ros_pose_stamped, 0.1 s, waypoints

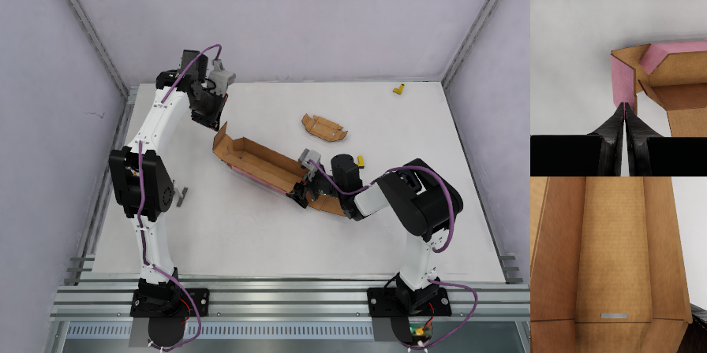R 338 -31 23, 45 82 -34, 88 -48 1, 78. L 461 192 152, 38 -30 -87, -50 -86 7, 0. Camera -167 21 946, 50 4 -87, 0 -100 -4
right_pose: {position: {x: 0.3384, y: -0.0307, z: 0.0226}, orientation: {x: -0.703, y: -0.420, z: -0.494, w: 0.290}}
right_gripper: {position: 0.0780}
left_pose: {position: {x: 0.4608, y: 0.1921, z: 0.1520}, orientation: {x: 0.937, y: -0.243, z: 0.230, w: 0.098}}
left_gripper: {position: 0.0000}

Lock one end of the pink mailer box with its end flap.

right_pose: {position: {x: 0.3373, y: -0.0288, z: 0.0227}, orientation: {x: -0.702, y: -0.423, z: -0.492, w: 0.293}}
right_gripper: {position: 0.0720}
left_pose: {position: {x: 0.4467, y: 0.1736, z: 0.1264}, orientation: {x: 0.946, y: -0.241, z: 0.216, w: -0.017}}
